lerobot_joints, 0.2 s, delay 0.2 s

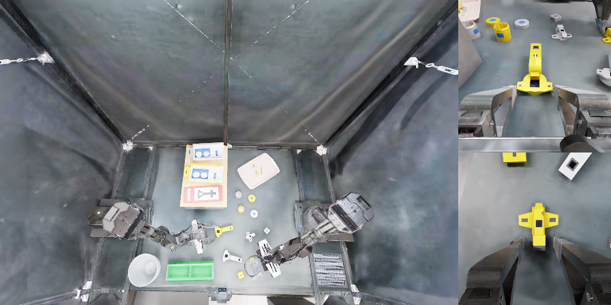R joints 35 2 47 -16 18 26, -185 -173 17, -15 36 -92, 92 38 0, 33. L joints -25 22 48 -54 -47 20, -63 44 18, 24 -82 -51, -96 -28 -1, 49. Camera -164 1 1135, 44 -2 -90, 1 -100 3
{"right_j1.pos": 35.5, "right_j2.pos": 2.5, "right_j3.pos": 46.8, "right_j4.pos": -15.9, "right_j5.pos": 18.0, "right_j6.pos": 26.0, "right_grip.pos": 52, "left_j1.pos": -25.2, "left_j2.pos": 22.3, "left_j3.pos": 48.5, "left_j4.pos": -54.4, "left_j5.pos": -47.1, "left_j6.pos": 20.2, "left_grip.pos": 78}

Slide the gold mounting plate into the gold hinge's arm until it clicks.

{"right_j1.pos": 35.4, "right_j2.pos": 2.5, "right_j3.pos": 46.7, "right_j4.pos": -15.9, "right_j5.pos": 18.0, "right_j6.pos": 26.0, "right_grip.pos": 0, "left_j1.pos": -25.2, "left_j2.pos": 22.3, "left_j3.pos": 48.5, "left_j4.pos": -54.4, "left_j5.pos": -47.1, "left_j6.pos": 20.2, "left_grip.pos": 11}
